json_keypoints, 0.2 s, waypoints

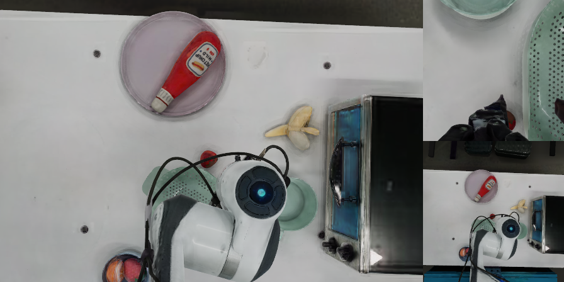R 453 -34 129, -6 5 -100, -82 57 8, 50. Camera 509 28 1066, 4 -3 -100, 2 -100 3
{"arm": {"points": [460.6, -40.5, 248.1, 482.2, -54.2, 125.8, 424.8, -14.5, 131.2]}}

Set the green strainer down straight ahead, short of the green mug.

{"arm": {"points": [462.8, -43.4, 304.5, 496.9, -66.8, 180.6, 412.5, -8.2, 189.3]}}
